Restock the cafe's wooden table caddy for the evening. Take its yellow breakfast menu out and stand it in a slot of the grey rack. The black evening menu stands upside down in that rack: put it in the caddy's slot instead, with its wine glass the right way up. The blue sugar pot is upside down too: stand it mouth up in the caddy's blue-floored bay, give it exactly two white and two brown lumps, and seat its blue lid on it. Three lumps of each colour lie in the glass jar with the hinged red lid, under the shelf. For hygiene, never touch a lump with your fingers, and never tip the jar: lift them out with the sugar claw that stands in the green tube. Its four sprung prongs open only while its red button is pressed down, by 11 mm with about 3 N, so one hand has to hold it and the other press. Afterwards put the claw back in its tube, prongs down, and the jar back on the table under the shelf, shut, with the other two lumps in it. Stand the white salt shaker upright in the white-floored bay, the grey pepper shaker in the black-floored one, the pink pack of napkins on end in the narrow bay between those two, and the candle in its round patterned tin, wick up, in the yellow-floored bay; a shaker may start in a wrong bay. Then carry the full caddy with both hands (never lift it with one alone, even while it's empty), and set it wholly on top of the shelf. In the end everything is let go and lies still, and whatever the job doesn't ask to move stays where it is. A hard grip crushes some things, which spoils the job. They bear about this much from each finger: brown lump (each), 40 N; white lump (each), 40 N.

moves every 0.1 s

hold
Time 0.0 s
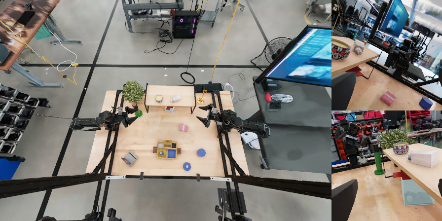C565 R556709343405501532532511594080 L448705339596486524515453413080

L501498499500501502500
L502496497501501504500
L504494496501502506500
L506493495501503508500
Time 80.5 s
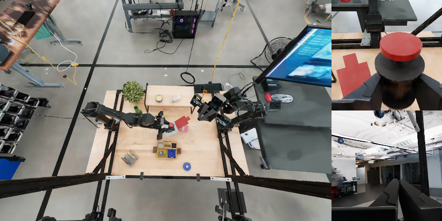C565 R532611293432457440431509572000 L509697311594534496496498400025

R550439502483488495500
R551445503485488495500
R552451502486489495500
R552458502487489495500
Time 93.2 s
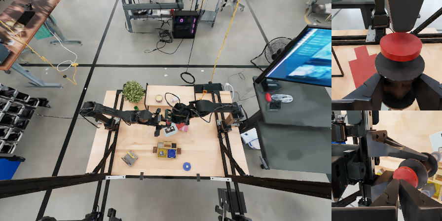C565 R503686316438578504578562498000 L504699317594534496497499400025

R501500490 L501500490
R502500487 L502499486
R502500487 L502500487
R503499487 L502499486
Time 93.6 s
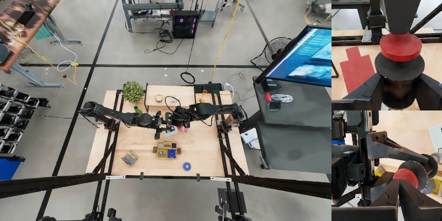C565 R504687311438578504578562498000 L505699312594535496496500400025

R503499487 L502500486
R502500486 L502499486
R502500486 L502501486
R502501486 L503503487
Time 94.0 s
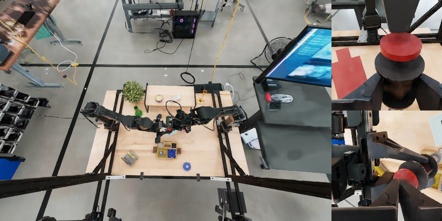C565 R505687305438578504578563498000 L506699306594535496496500400025

R502503486 L502504486
R502504487 L502504487
R502505487 L502503487
R502505488 L503504487
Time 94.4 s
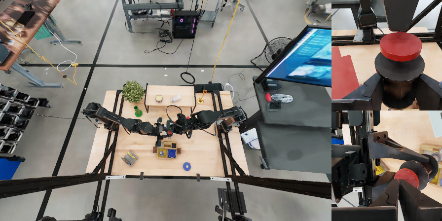C565 R505688300438578504578563498000 L507701301594535496496500400025

R502505487 L502505488
R503504487 L502504487
R502505488 L502505487
R502505487 L503504487
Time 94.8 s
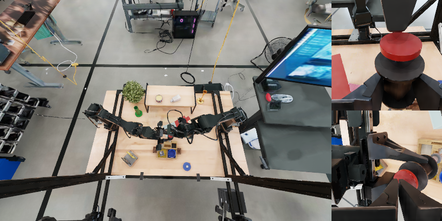C565 R506690295437578504578563498000 L507703295594535496496500400025

R502504488 L503504487
R502505487 L502504487
R501505486 L502504487
R502505487 L502504487
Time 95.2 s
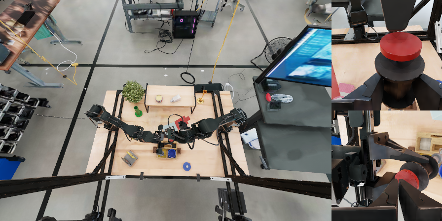C565 R507692290437578504578563498000 L508705291594535496496501400025

R502505487 L502504487
R502504487 L502504487
R502505487 L502504487
R502504487 L502504486
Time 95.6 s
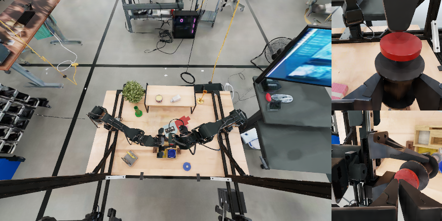C565 R508694284437578504578563499000 L509707285594535497496501400025

R502504488 L502504487
R501503492 L502503492
R501502493 L501502493
R501503493499501500500 L501502492
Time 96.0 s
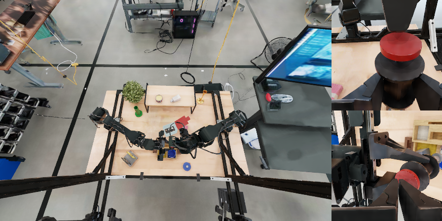C565 R508696281437578504578563498000 L510708282594535497496501400025

R501503492 L501503492499500500490
R501503492 L501502493
R501503493 L501502493
R502502493 L501502493
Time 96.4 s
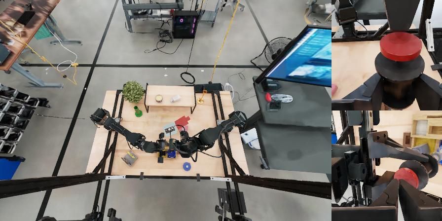C565 R509697278437578504578563498000 L510709278594534496496500400025

R501502494 L501502494
R500502496 L501501497
R500500496 L501501497
R500500496 L501501496
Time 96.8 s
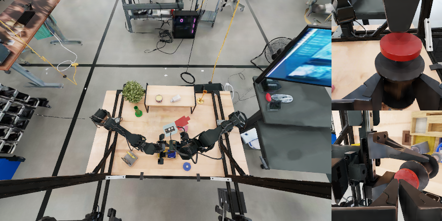C565 R509697276437578504578563498000 L510710277594534496496500400025

R501501496 L501501495
R501501496 L501501495
R501501495 L501501496
R500501495 L501501497
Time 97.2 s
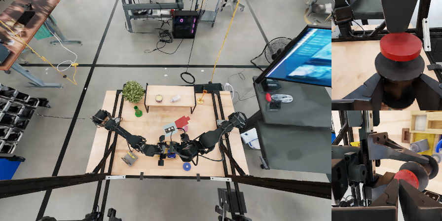C565 R509698274437578504578563498000 L511711275594534496496500400025

R501502495 L500502496
R501501496 L501502495
R501501496 L501502495
R501501495 L501501495
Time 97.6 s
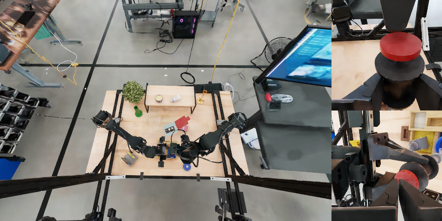C565 R510699273437578504578563498000 L511711273594534496496500400025

R500501495 L501501496
R500500497 L500501498
hold
hold
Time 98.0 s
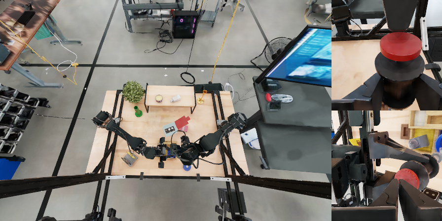C565 R509699272437578504578563498000 L511712272594534496496500400025

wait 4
R501505500 L501504500
R502510501 L502510502
R501512501 L502513501
R501511500 L501513500
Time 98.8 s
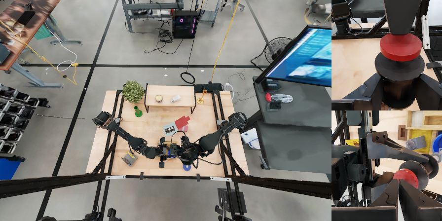C565 R510702272437578504578563498000 L512714273594534497496500400025

R500510500 L500512500
R500510499 L500511500
R500512500 L500511500
R500514500 L500511500
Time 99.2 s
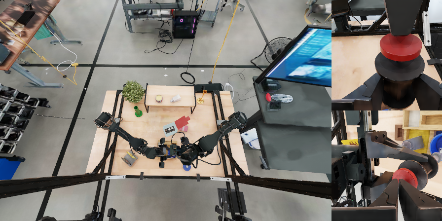C565 R510706272437578504578563498000 L512718273594534497496500400025

R500510501 L500507499
R500510500 L500508500
R500512500 L500509499
R500510500 L500507500
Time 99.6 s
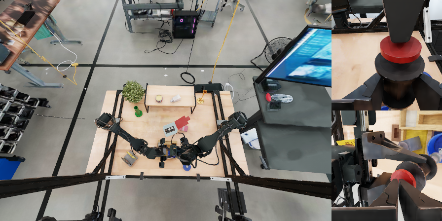C565 R510711272437578504578563498000 L511722273594534497496500400025

R500510500 L500502499
R500511500
R500510500
R500504500
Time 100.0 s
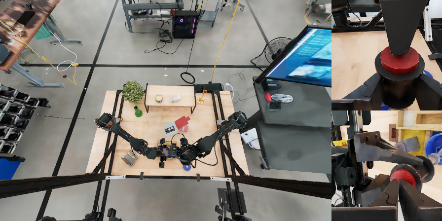C565 R510714272437577504577563498000 L511723273594535497496500400025

R500496500 L500494500
R500490501 L500489500
R501487500 L500485500
R501487500 L499485500
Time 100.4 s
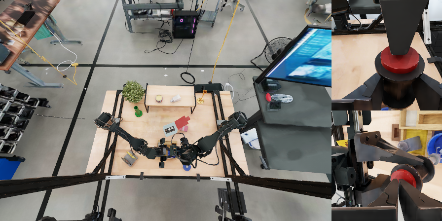C565 R510710272437577504577563498000 L511719273594535496496500400025

R501487500 L500485501
R500487501 L500486501
R500490505 L499489505
R500493511 L499491509
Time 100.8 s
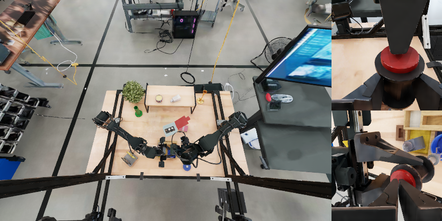C565 R510706272437577504577563497000 L511714273594535497496500400025

R500496513 L499494512
R500496514 L499494513
R500496513 L499495513
R500497513 L500494513
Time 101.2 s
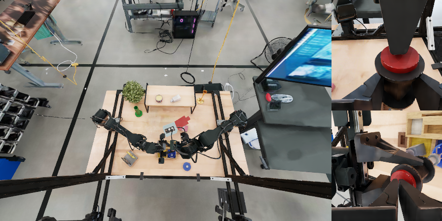C565 R510703278437577504577563497000 L511712279594535496496500400025

R500496513 L499494513
R500497514 L499494513
R500497513 L499494512
R500497513 L499494513
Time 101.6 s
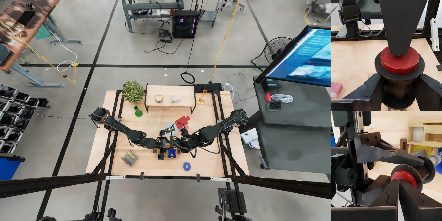C565 R509701283437577504577563497000 L511710284594535497496500400025

R499497513 L499495513
R500497513 L499495513
R500497513 L499495513
R500497513 L499494513
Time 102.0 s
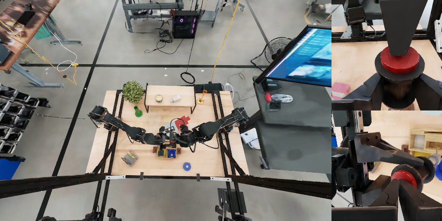C565 R509700288437577504577563497000 L511708289594535497496500400025

R500496513 L499494513
R500496513 L499494513
R500496513 L499495513
R500497513 L499494513
